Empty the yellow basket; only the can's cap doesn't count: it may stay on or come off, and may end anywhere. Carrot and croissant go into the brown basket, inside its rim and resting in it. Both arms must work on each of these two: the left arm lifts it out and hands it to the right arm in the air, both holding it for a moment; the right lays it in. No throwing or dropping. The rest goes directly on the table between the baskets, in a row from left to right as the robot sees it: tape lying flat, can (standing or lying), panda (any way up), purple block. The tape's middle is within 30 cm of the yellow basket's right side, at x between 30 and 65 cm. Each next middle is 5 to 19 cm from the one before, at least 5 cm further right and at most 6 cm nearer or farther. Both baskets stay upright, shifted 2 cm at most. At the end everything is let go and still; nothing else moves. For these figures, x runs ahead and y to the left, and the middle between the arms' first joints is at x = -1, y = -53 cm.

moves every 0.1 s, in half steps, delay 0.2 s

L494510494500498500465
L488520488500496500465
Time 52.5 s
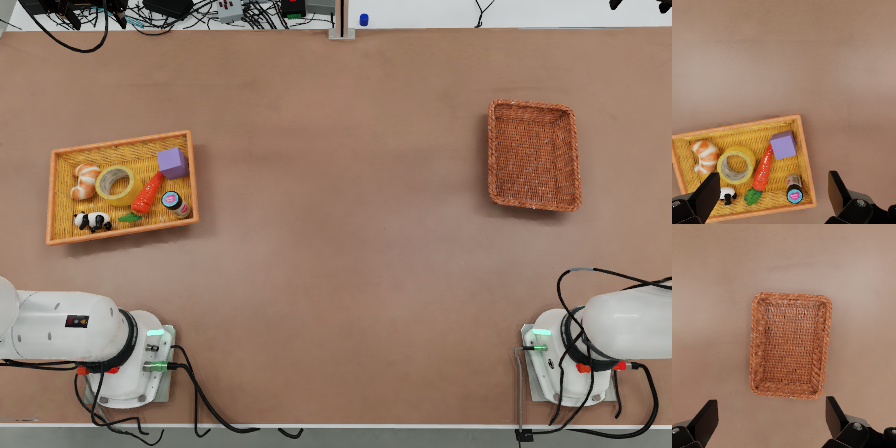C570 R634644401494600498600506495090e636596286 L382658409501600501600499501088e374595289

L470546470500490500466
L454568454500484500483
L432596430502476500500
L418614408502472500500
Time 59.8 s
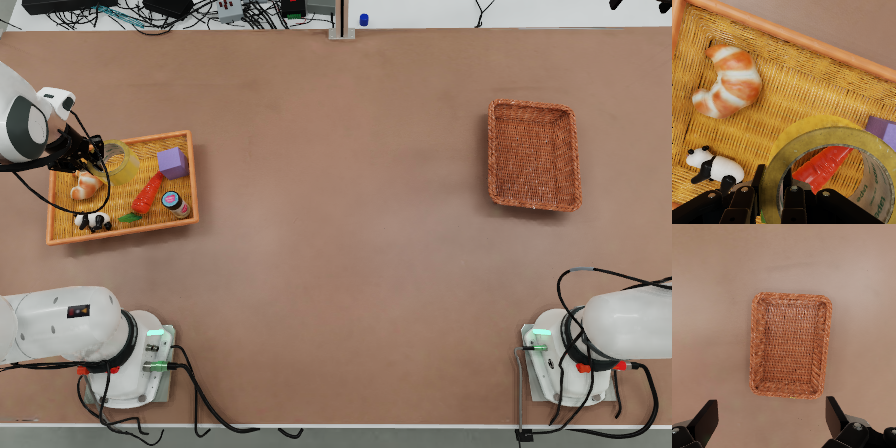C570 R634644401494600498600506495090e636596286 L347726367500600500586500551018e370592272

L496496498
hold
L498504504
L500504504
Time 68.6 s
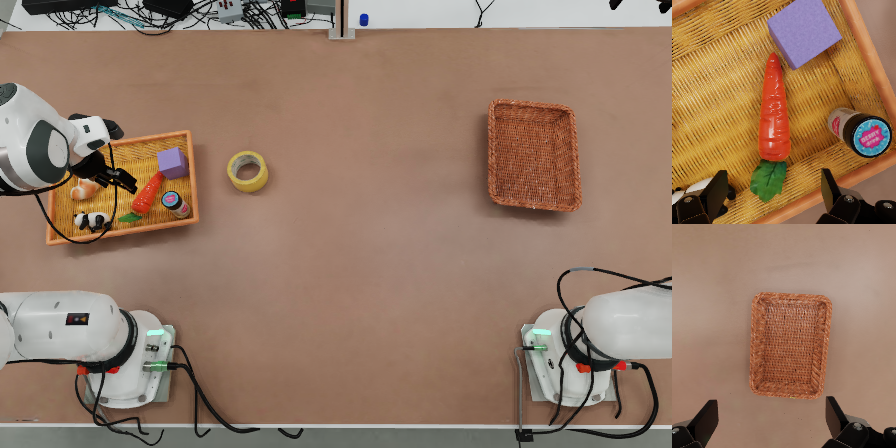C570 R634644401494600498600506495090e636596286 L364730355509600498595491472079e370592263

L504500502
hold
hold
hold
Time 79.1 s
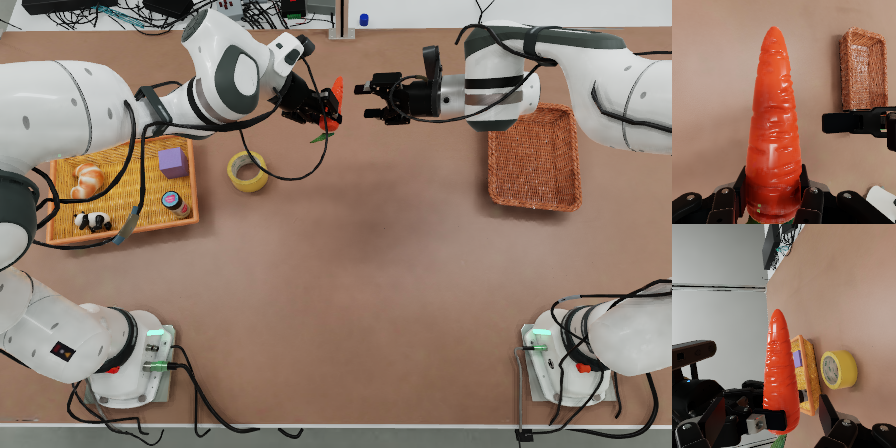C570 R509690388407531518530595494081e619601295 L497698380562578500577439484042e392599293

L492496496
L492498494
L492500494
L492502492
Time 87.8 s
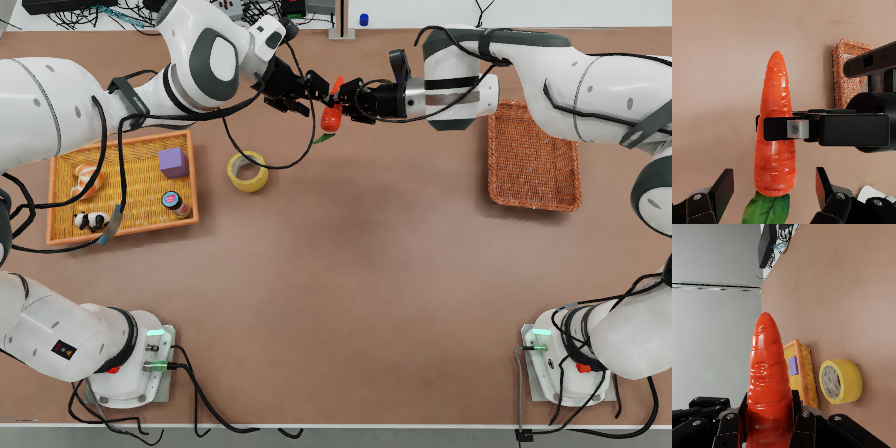C570 R495698392408535518535594497036e612608304 L488687382563577502577438484077e387596287

R678526489510488452490 L300558469486490532500
R684526485510488450490 L304570469486490534500
R686526483508486450490 L308570471488490534500
R684528483508486448490 L310566471488488532500
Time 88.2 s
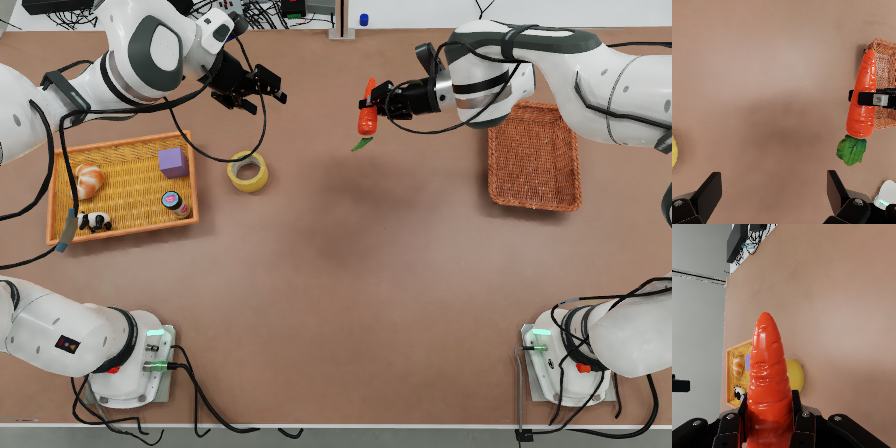C570 R517703393417553516555583507036e617603298 L461688382555583502583445489087e379593278

R682530483506484448490 L310562471488488532500
R680530485506482450490 L308560471488488532500
R678530485504480452490 L308558471488488532500
R678530485502480452490 L310558473490488532500
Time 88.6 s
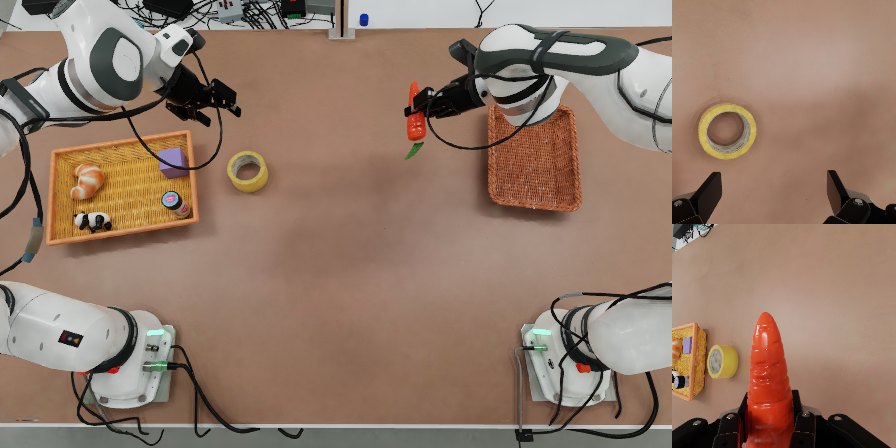C570 R546708392434574514575564517036e624598290 L433697381543590501590457497087e375592274

R678530485500480452490 L312556473490486532500
R678528487500480452490 L312556473490486532500
R676528487498478452490 L312556475492486532500
R678528487496478452490 L312556479492486532500
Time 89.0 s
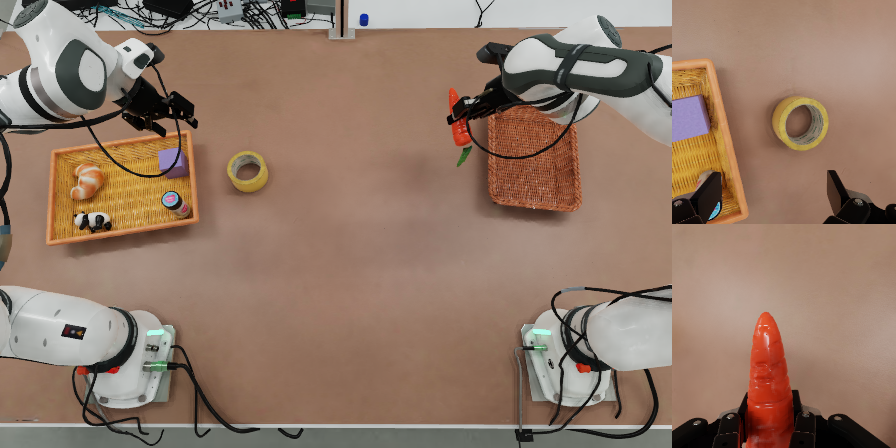C570 R574714391454588510586542529036e629597286 L405706380531595500595469504087e373592272

R678530489494476452490 L314556483494486532500
R678532491494478452490 L314558487496486532500
R660554493494480456490 L314564491496486534500
R644574495494482460490 L314568493494486534500
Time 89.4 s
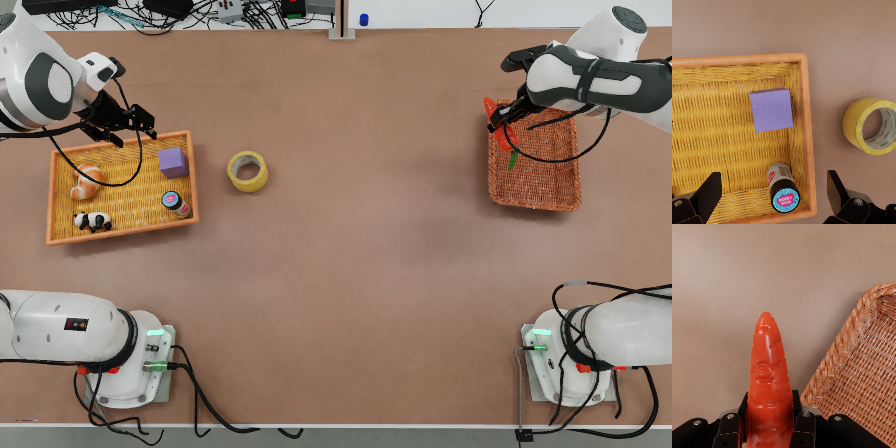C570 R601719390477597505589519542036e632596285 L377713377518598499598482512087e371592272

R606604497494486470490 L314570495494486534500
R576626508496490476490 L314572497494486532500
R546638514496494484490 L332566499494488530500
R528642518498496490490 L348560501494490526500
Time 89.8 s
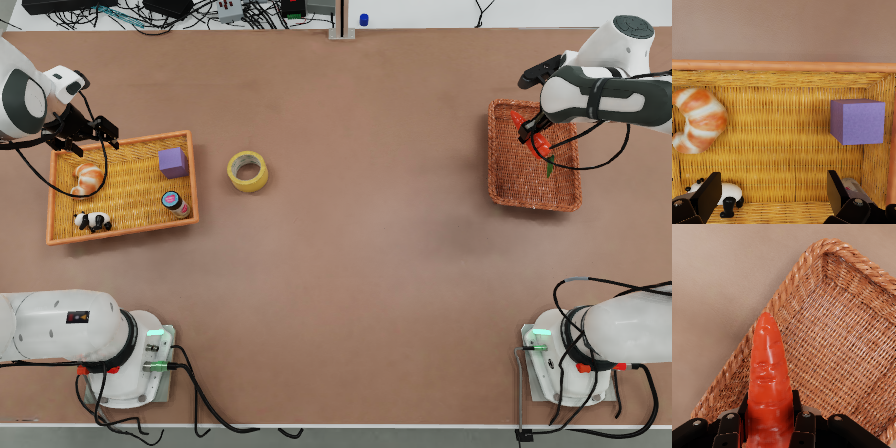C570 R622728387494600502587504549036e634597288 L350721375504600500598496520087e369592276

R518620520498498494490 L386544507496494522500
R514596520498498494490 L416532512496496518500
R512570520 L448520512496498514500
R510552522 L468512512496500510500
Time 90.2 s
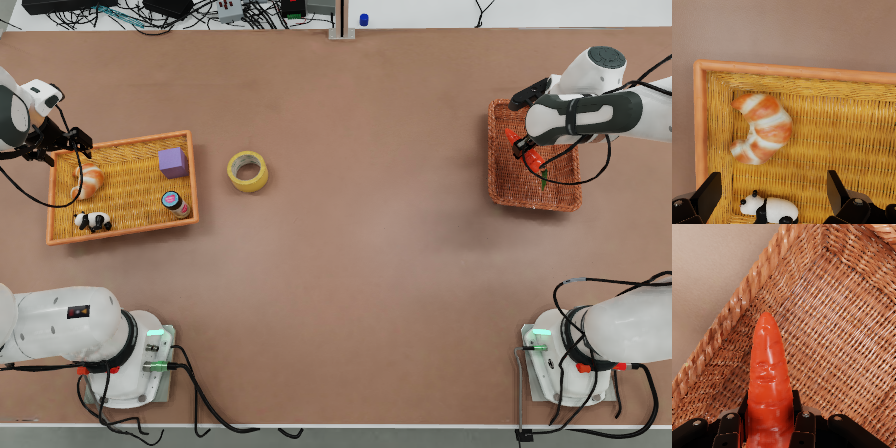C570 R625747386498600500586501550036e632601299 L329729374495600499597505525087e366594283

R508536526 L478508510496500510500
R506528526 L480508508496502508500
R506520526 L480508508496502508500
R506516526 L482510506496502508500
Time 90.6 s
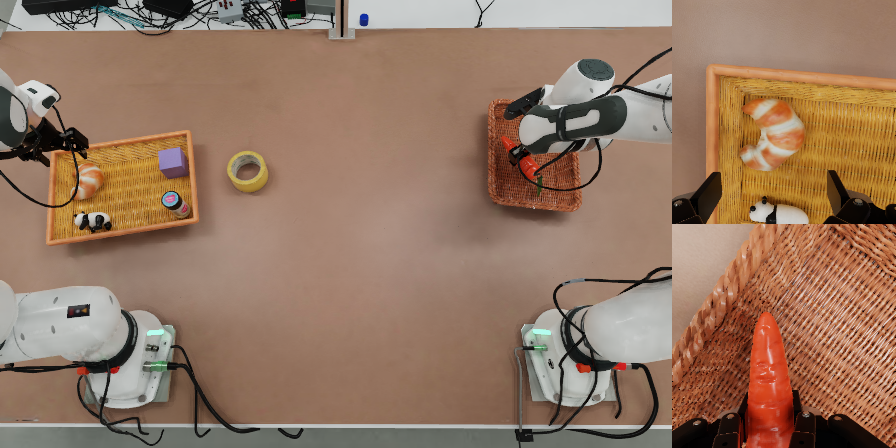C570 R626753386499600500586501550036e631604305 L327730374493600499596507526087e365594285

R506516526 L484508506496500508500
R506516524 L488508504
R506516524 L494506504
R506516522
